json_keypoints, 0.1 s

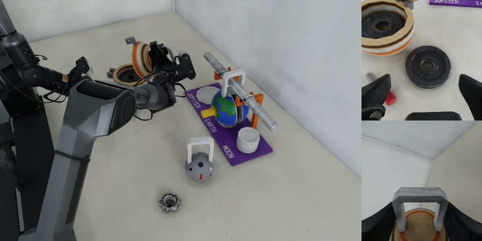R 431 178 156, 44 89 -8, 23 -20 -95, 62. L 222 186 57, 73 -4 -68, -3 -100 3, 98. Camera 126 -558 669, 31 64 -71, 89 -45 -1
{"right": {"points": [378.2, 70.7, 165.6, 421.3, 186.4, 194.5, 440.4, 169.7, 116.5]}, "left": {"points": [134.0, 191.0, 138.9, 220.0, 126.9, 59.0, 223.6, 245.2, 55.5]}}

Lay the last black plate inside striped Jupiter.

{"right": {"points": [378.1, 70.9, 165.8, 425.9, 182.5, 175.4, 435.6, 174.1, 136.0]}, "left": {"points": [134.1, 175.4, 139.3, 223.4, 113.4, 60.9, 225.0, 233.0, 59.3]}}
